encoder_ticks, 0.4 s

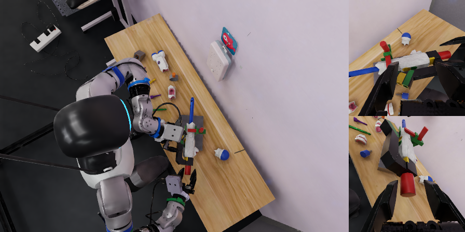R joints 9 -46 21 12 -6 -39 17, 216 -123 108, 58 73 -36, 78 -38 51, 44. L joints -53 38 -80 -37 -83 18 66, 221 -21 175, 64 -43 -64, -57 -82 -1, 60. Camera 148 -161 1067, 8 26 -96, 95 -30 0
2152,1529,2282,2186,1984,1608,2237,44,1450,2483,1140,1625,1100,2257,2801,60

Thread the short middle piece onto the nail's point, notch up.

2113,1625,2217,2337,1175,1539,1550,44,1450,2483,1140,1625,1100,2257,2801,60
